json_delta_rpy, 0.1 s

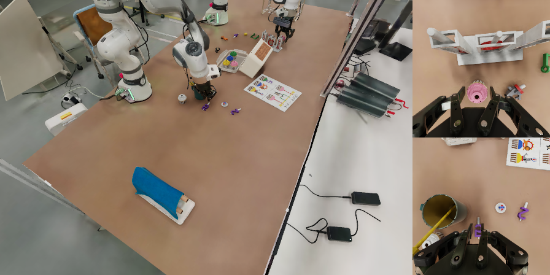R 416 -420 62, 1 25 -97, 100 -5 0, 26. L 574 435 22, 0 0 -100, -97 23 0, 66. Camera 861 -1148 858, -32 50 -81, 86 50 -3

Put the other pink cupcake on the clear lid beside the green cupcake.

{"right": {"grip": 0.30}}
